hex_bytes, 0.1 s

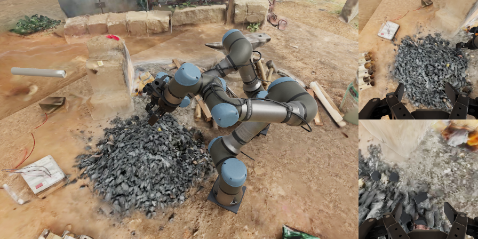R -177 1036 1118, -28 94 20, 59 0 80, 87. L -97 691 684, -43 87 22, 49 3 87, 88. Camera 1289, 0 71 70, 100 0 0

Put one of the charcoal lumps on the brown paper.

7FC80380B8088017EC08C800800800800800800000
